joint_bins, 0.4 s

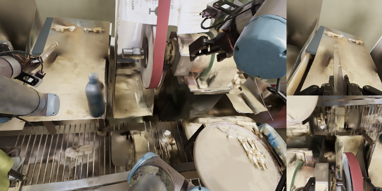R joints 46 -127 112 -95 -70 -41, 373 -279 424, 48 2 -88, -2 100 1, 88. L joints 88 -69 130 -208 -95 164, 618 322 171, 83 -12 -55, 5 -96 29, 21. Camera -6 5 722, 60 -20 -77, -12 -98 15

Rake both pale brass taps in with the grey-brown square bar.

128 128 128 128 128 128 255 128 128 128 128 128 128 0
